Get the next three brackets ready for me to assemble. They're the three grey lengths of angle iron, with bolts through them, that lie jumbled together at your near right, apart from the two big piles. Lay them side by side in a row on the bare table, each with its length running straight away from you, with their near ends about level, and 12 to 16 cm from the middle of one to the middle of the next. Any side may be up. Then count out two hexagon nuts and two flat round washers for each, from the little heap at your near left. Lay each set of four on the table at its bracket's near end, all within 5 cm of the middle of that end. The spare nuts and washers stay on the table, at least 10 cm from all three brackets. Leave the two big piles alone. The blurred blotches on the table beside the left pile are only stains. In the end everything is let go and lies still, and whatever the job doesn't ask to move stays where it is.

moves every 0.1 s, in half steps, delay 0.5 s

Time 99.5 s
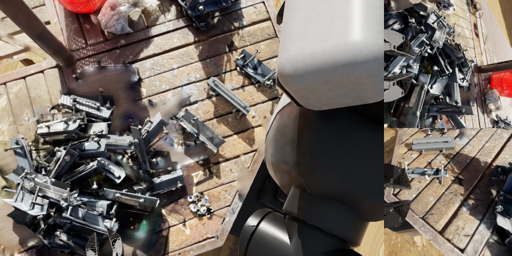C579 R564763381474586457554550568018e615630404 L440745231465563569593517531027e548690194

L553522511487538506500
L550522511487538506500
L550522511485536507500
L548522512485536507500
L546522513487536509500
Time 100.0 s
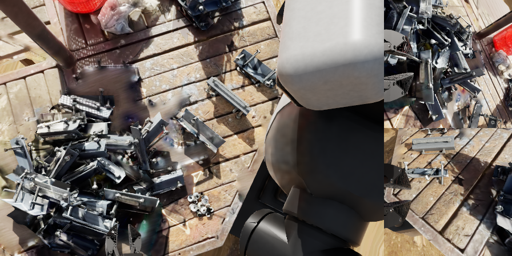C579 R564763381474586457554550568018e615630404 L455749234484570569596528494027e547684186

L544524512487538509500
L545524511488538508500
L541524512487536509500
L536526512487536509500
L534526516488538508500
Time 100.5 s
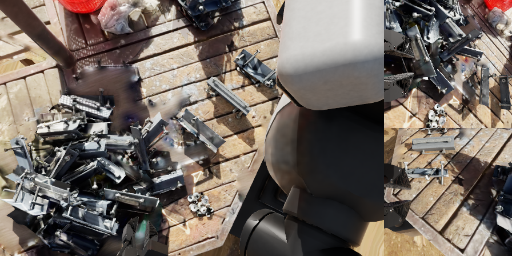C579 R564763381474586457554550568018e615630404 L467754237501578562586532460027e544680181

L530526514488536508500
L530528514487536509500
L530526516488538510500
L529526519489538509500
L528526518488536508500
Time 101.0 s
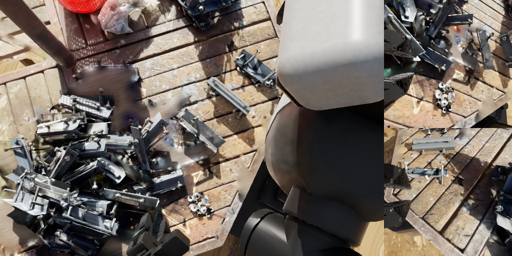C579 R564763381474586457554550568018e615630404 L477761239513586550565530430027e540679179

L526526519488536508500
L525526520488538508500
L525526520487538509500
L524526522487538509500
L524526525489538509500
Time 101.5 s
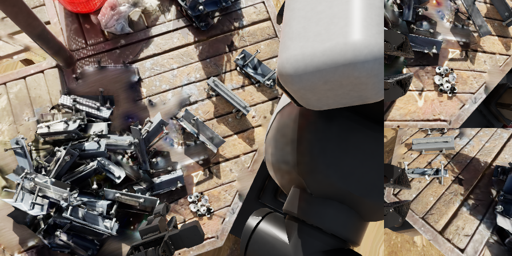C579 R564763381474586457554550568018e615630404 L485768242520592533537525410027e534680180

L522526524489536509500
L522524524490534507500
L520520523492530505500
L514516517492522505500
L509508511495512503500
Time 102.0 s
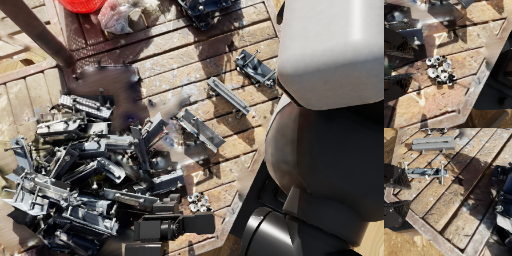C579 R564763381474586457554550568018e615630404 L491776246520597515504514401027e528683183

L507506510498510501500
L504508507497512502500
L507510507495512503500
L508510509497512502500
L508508509497512502500
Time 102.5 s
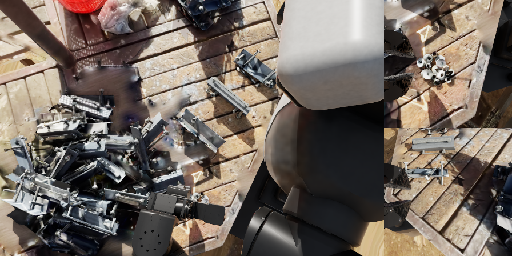C579 R564763381474586457554550568018e615630404 L495781249516599502479505402027e524686189

L505508508497512502500
L507506507497508502500
L502502503
hold
hold
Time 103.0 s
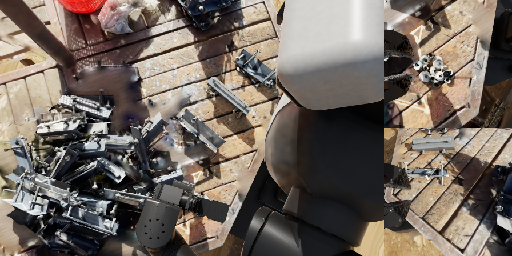C579 R564763381474586457554550568018e615630404 L496783251514599497469502405027e523688191

hold
L500504500500486500500
L502508499500470500500
L508508495502464499500
L507508493502464499500
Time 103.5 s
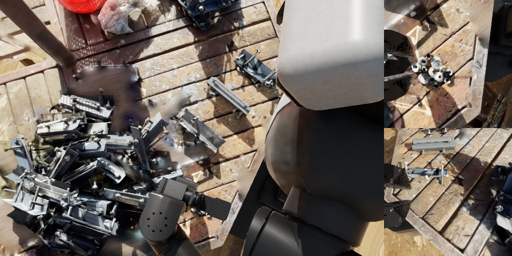C579 R564763381474586457554550568018e615630404 L497784252513599495465500406027e523689192

L506510494500470500500
L505512497500474500500
L504508499502484499500
L503508498502494499500
L501512497
L501510497
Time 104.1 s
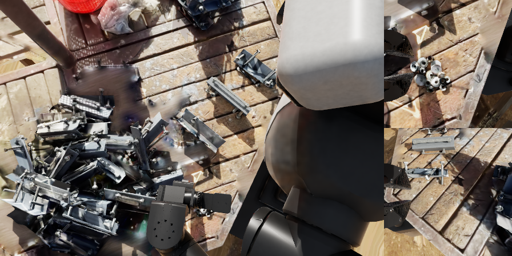C579 R564763381474586457554550568018e615630404 L497786251513599498489500401027e529689192

L500508500
L501508502
L501508502
L501506502
L501506502
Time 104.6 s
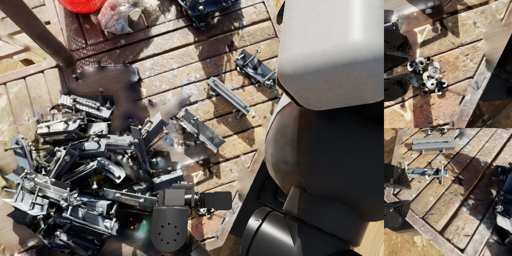C579 R564763381474586457554550568018e615630404 L498788251514599500499500400027e533689192

L501506502
L501508502
L501508502
L500500500
hold
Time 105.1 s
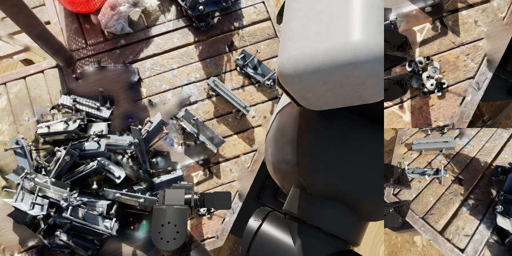C579 R564763381474586457554550568018e615630404 L497789251514599500499500400027e532690192

L500498500
hold
L502500499500500500473
L501502497500500500473
L501500497500500500481
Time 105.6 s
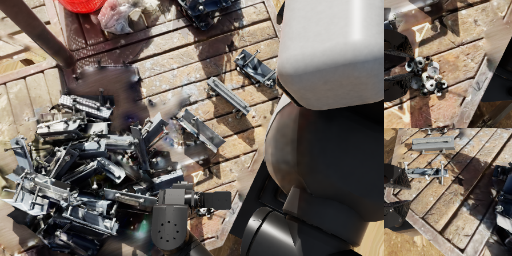C579 R564763381474586457554550568018e615630404 L498790251514599500498500400028e532690193

L501500497500500500481
L501500497500500500481
hold
hold
hold
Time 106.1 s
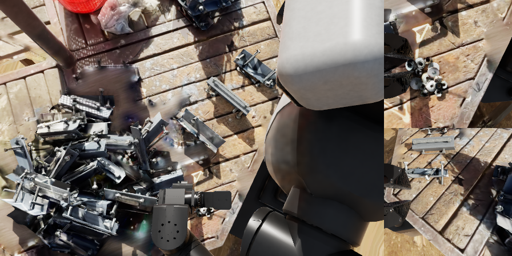C579 R564763381474586457554550568018e615630404 L498790251514599501499501400020e532690192

hold
L501478502
L502456503
L520464527508506497490
L538480547514510496490
L548488555516512495490
L551494557518512495490
L553498559520512494490
L555498559517512494490
L535498539511508495490
L534498542512508497490
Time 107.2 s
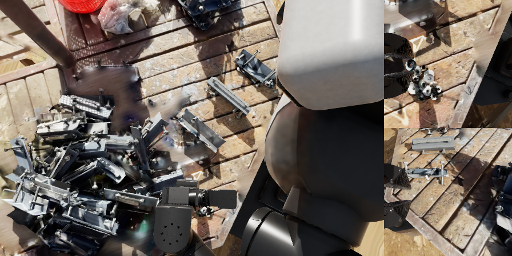C579 R564763381474586457554550568018e615630404 L502783256515599505494506400020e534689191

L538498552515510497490
L553498563517512494490
L532498541511508495490
L531498540511506495490
L540498550514508496490
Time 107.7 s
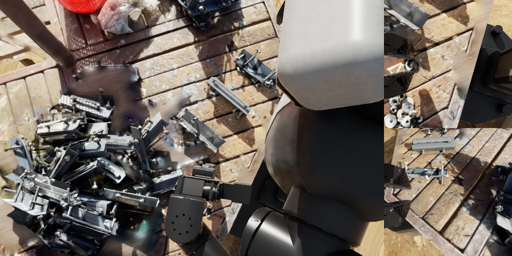C579 R564763381474586457554550568018e615630404 L513783268520596517486520403020e536690193

L554498561516510495490
L533498540511506498490
L533496540509506499490
L540498550511508498490
L554494565513508494490
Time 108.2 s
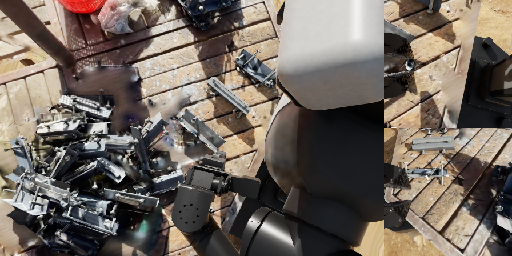C579 R564763381474586457554550568018e615630404 L522783279525593526480532407020e537692196

L533496540508506497490
L533496540508506497490
L540498550508506497490
L553496563509506496490
L534496542508504497490
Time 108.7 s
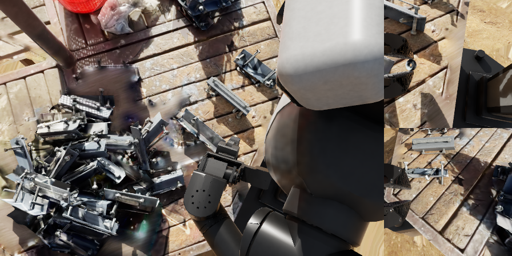C579 R564763381474586457554550568018e615630404 L531783290529590533476540412020e539694200

L533496540506504498490
L539500549506504498490
L555494567508504497490e499510532
L534496542e489506517
L535496539504504499490
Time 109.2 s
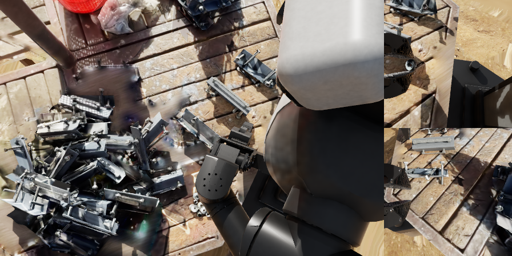C579 R564763381474586457554550568018e615630404 L542782302533586538472547416020e541696206

L540498548504504499490
L553494563505504497490
L536494544
L533496540504502499490e484506520
L539500549504502499490e483506525
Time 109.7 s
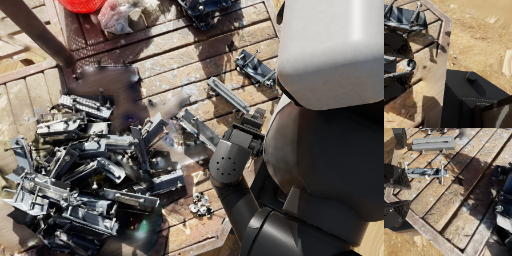C579 R564763381474586457554550568018e615630404 L550782312535585541471551419020e542698211

L550496551506506498490
L535496539504504499490
L525506531
L522514526e479504523
L521512525502502499490e473504520
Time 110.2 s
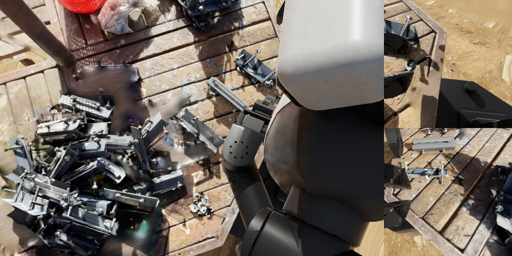C579 R564763381474586457554550568018e615630404 L560782323536583543470553421020e543700219

L515514516
L511512514
L511506514
L510504512e482502509
L509504513e475502509
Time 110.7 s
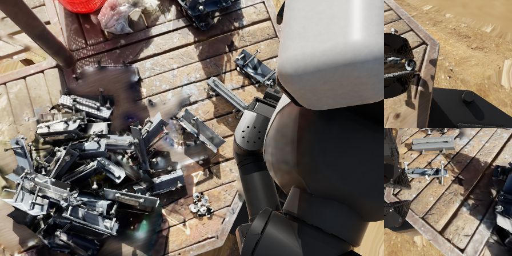C579 R564763381474586457554550568018e615630404 L568784332537582544470556423020e542701225

L507506510503502501490
L507506507
L506504506
L504500507500502500514
L502498506500502500507e487500506
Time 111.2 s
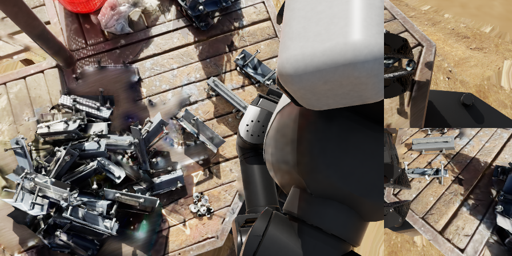C579 R564763381474586457554550568018e615630404 L570786335538581544470556423020e539701228

L499498503500500500505e488500503
hold
hold
hold
hold
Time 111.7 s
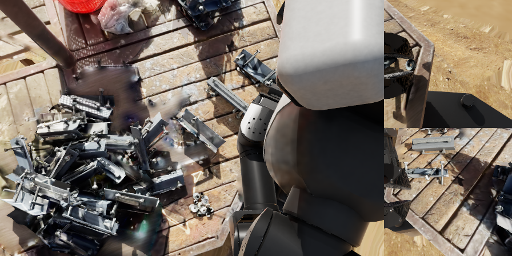C579 R564763381474586457554550568018e615630404 L572787336538581544469556423024e537701230

hold
hold
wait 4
L479472475499506503493
L459446448499514506493
L446462439498518508494
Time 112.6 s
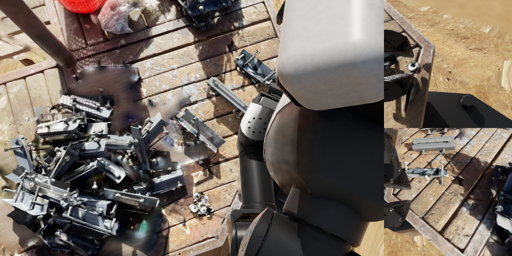C579 R564763381474586457554550568018e615630404 L572787336538581544469556423027e535701229

L447490441498520511500
L451502443496522512500
L453502442496522512500e444490479
L453502442496524512500e444488479
L455506438496524512500
L456504443496522512500
L456502440495524510500
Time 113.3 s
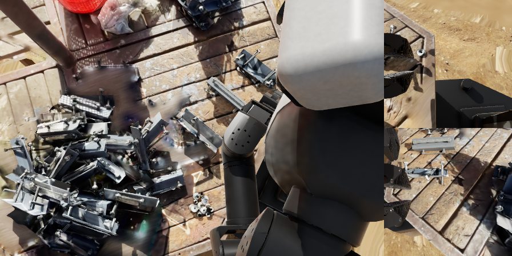C579 R564763381474586457554550568018e615630404 L563781323539584536455552428020e527700221

L457502442495524510500
L453504442496522512500
L456502440495524510500
L456502440495524510500
L456502443496522512500
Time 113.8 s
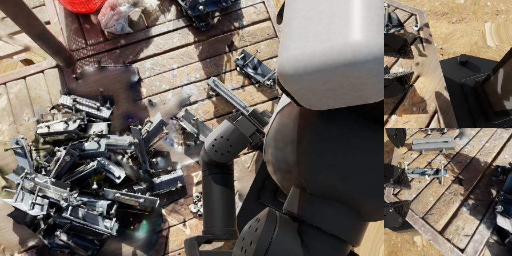C579 R564763381474586457554550568018e615630404 L552781308537589525436544437020e515697216

L456504440496522512500
L457504442495524510500
L457502442495524510500
L456502443497524509500
L457502442497522509500
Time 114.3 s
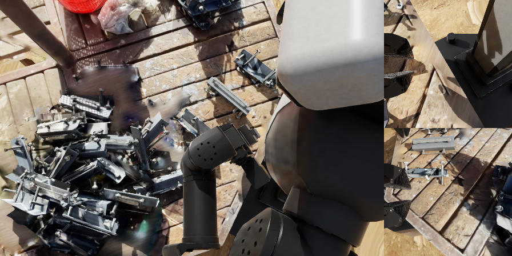C579 R564763381474586457554550568018e615630404 L541782293532594513420535451020e506693213

L456502440496522512500
L458502439495524510500
L461502440495524510500
L457502442495522510500
L461502440495524510500
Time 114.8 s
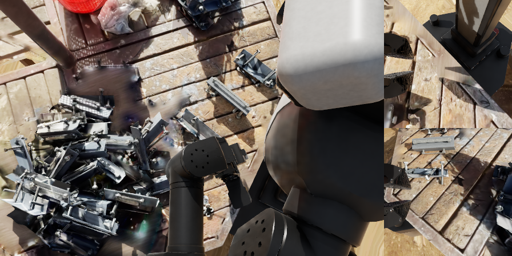C579 R564763381474586457554550568018e615630404 L532783279526596504410526466020e499689209

L459502441495524510500e466466484
L461500440495524510500e464462485
L457502437495524510500
L463502443495522508500
L478500462496514505500
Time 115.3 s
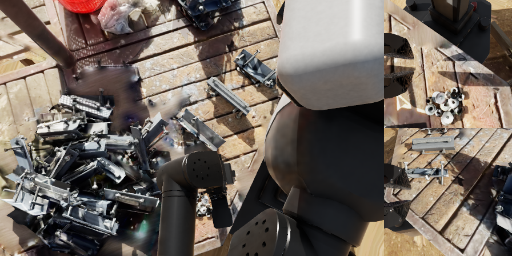C579 R564763381474586457554550568018e615630404 L520783263515599495402515486020e493682204

L483498470496510505500
L481500471498512504500e481478496
L480502470498512504500e479476497
L484500475498510504500
L490500480498506504500
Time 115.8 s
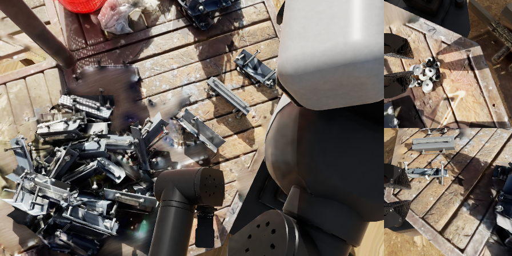C579 R564763381474586457554550568018e615630404 L510784250506599490400506504020e487675200

L492500484499506503500
L491500487
L495500489498504501500e486488504
L493500490e485490507
L491502489498504501500
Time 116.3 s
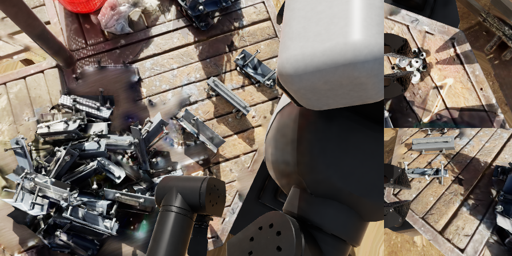C579 R564763381474586457554550568018e615630404 L506784243501599488401503513020e484671198

L492502488498504501500
L497500495
hold
hold
hold
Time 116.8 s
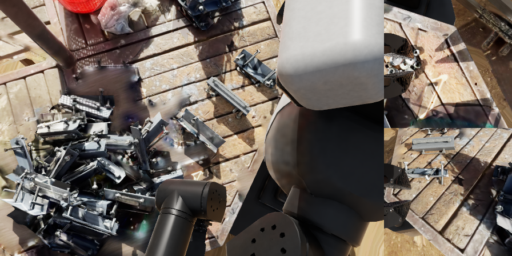C579 R564763381474586457554550568018e615630404 L504784240499599487401501517020e482668198

L502502496
L505506492
L505508490
L507510488
L506512491
L506510494
L505510497
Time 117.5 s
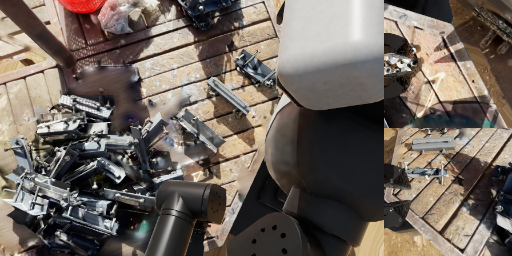C579 R564763381474586457554550568018e615630404 L503784239498599486402500518020e482668198

L503512498
L503510498e494500509
L503510498e492500510
L497512499
L497508499499500503481
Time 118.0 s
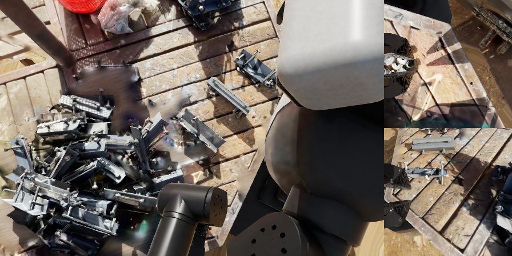C579 R564763381474586457554550568018e615630404 L503786237498599486402500518020e482668197

L500504500500500500481
L503502501500500500488
L500502500500500500488
L500502500500500500488
hold
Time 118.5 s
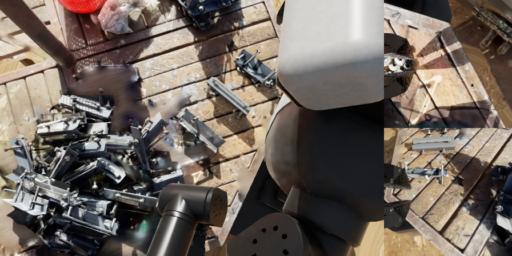C579 R564763381474586457554550568018e615630404 L504789237498599486402500518016e482668199

L500500500
hold
hold
hold
L501478502
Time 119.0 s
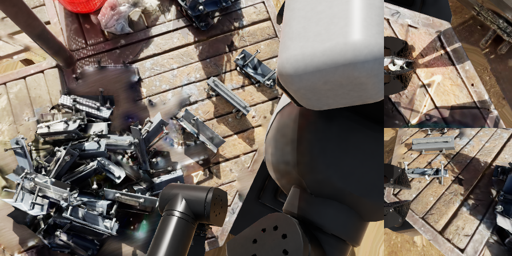C579 R564763381474586457554550568018e615630404 L504789237497599486402500518013e482668199

L502456503
L513462532505490497490
L527478556507480493490
L533488562507480493490
L533496562507480493490
L536500563508480490490
L537500564508480490490
L522498541505486497490
L524500541504486495490
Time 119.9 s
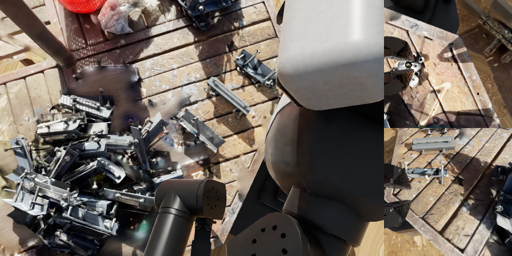C579 R564763381474586457554550568018e615630404 L508782243503599488401504510013e482668199

L535500551506482491490
L540498565508478490490
L524500537504486495490
L523500540506488494490
L534500552506482491490
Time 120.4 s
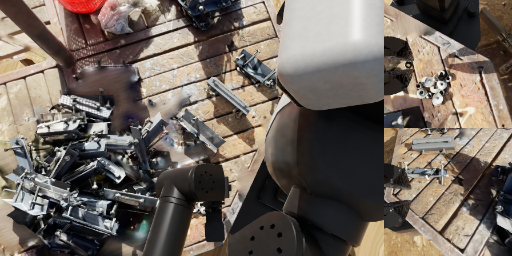C579 R564763381474586457554550568018e615630404 L516782256510599495401510496013e483673202

L542498565508478490490
L525500539504486495490
L527498537504488495490
L531498551505482492490
L544498564508478490490
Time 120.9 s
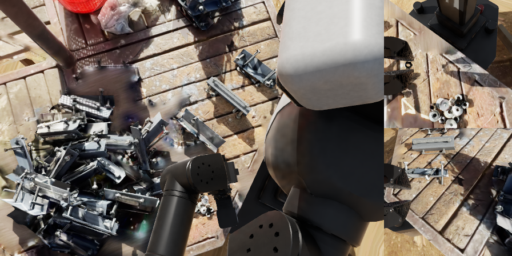C579 R564763381474586457554550568018e615630404 L525782269518598502404518480013e486677206

L525500539506486494490
L528500536505488492490
L532498553505482492490
L544496564508478490490
L529498538505486492490e528520506
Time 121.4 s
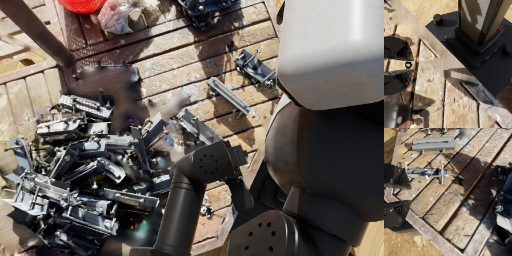C579 R564763381474586457554550568018e615630404 L533782282523597511409526466013e490682209

L527500535503488493490
L532500553505482492490
L542498565508478490490
L528498539506486494490
L528498536505486492490
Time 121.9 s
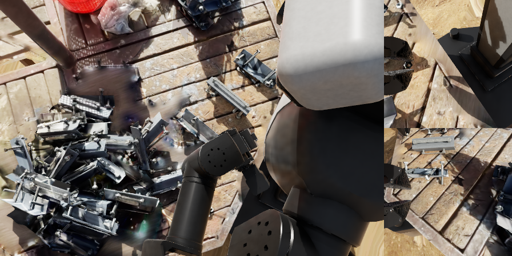C579 R564763381474586457554550568018e615630404 L541781294528594519417534455013e495687212

L534498552506482491490
L544496564508480490490
L529498538505486492490
L528500536505486492490
L531500551505482492490
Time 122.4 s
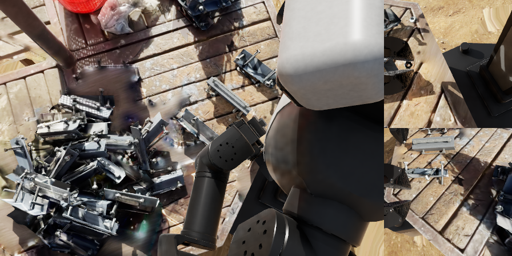C579 R564763381474586457554550568018e615630404 L548781305530592527426540446013e501692214

L546496563507480488490
L531496540505486492490
L528500536503486493490e541512512
L531500551505482492490
L540496558508480490490
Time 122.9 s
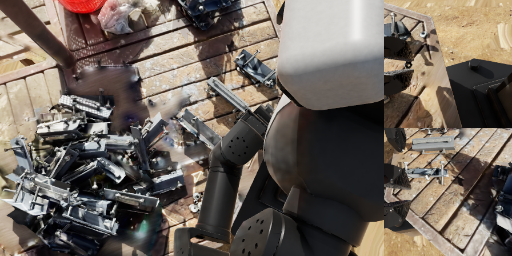C579 R564763381474586457554550568018e615630404 L556781318531588537439548437013e510696218

L528498539506486494490
L522510526501492494490
L516516525501494497490
L515516523501494497490
L515512519
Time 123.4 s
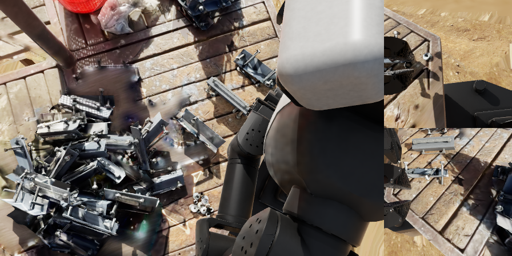C579 R564763381474586457554550568018e615630404 L564781331531583546452555432013e520699223

L511510514502496499490
L509508511
L513508506
L510506508501498497490
L508504509
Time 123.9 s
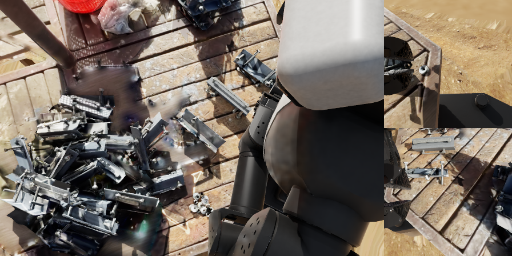C579 R564763381474586457554550568018e615630404 L568783338530581550459558430013e526701227

L507506507e496500512
L505504508e493500512
L503502505500500500514
L501500502500498500508
L502498499500500500505
